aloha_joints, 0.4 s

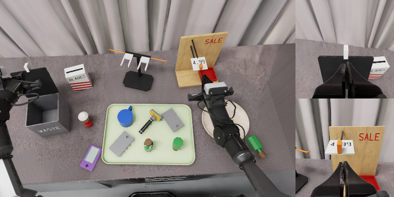R joints 14 75 -46 13 -21 -11, 422 -217 207, 99 13 -8, 13 -99 0, 0. L joints 26 80 -89 -19 45 20, 406 413 276, 85 14 -50, 16 -99 -1, 0. Camera 17 -8 848, 46 0 -89, -3 -100 -2
[0.454, 1.401, -1.553, -0.338, 0.790, 0.356, 0.00, 0.247, 1.307, -0.807, 0.233, -0.368, -0.191, 0.00]

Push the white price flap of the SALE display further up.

[0.454, 1.401, -1.553, -0.338, 0.790, 0.356, 0.00, 0.258, 1.409, -0.834, 0.219, -0.442, -0.180, 0.00]
